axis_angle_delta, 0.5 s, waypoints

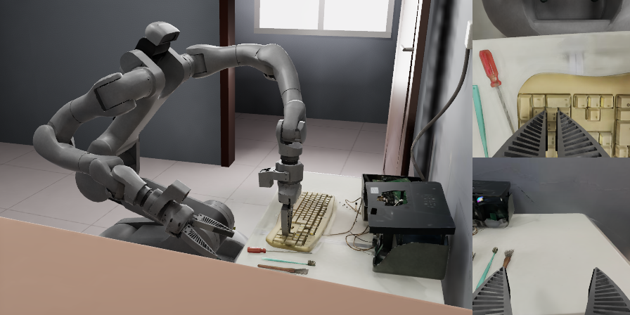R 344 -358 133, 90 0 -43, 0 -100 0, 119. L 450 -57 43, 0 0 -100, 1 100 0, 12. Base. Camera 788 -1496 831, -31 89 -34, 94 33 0

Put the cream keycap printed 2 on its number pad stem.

right position: 0.0 0.0 0.0
left position: 0.0 0.0 -0.1; gripper: 2.6
base: 0.0 0.0 0.0
